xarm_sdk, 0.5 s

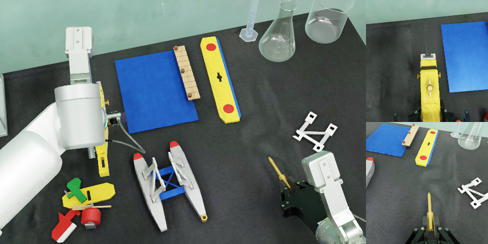R 388 -207 43, 84 10 -53, 18 -98 10, 11. L 571 115 96, 51 -2 -86, -4 -100 0, 30. Camera 98 64 821, 51 -12 -85, -23 -97 0
right.set_servo_cartesian([387.8, -206.7, 43.3, 169.5, -57.7, 19.3])
right.set_gripper_position(128)
left.set_servo_cartesian([571.5, 115.4, 95.9, 179.9, -30.5, -2.5])
left.set_gripper_position(361)

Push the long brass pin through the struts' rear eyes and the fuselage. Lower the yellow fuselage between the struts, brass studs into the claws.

right.set_servo_cartesian([397.5, -190.4, 49.6, 163.0, -56.6, 38.5])
right.set_gripper_position(0)
left.set_servo_cartesian([514.8, 67.4, 121.6, 179.8, -31.5, 1.5])
left.set_gripper_position(0)
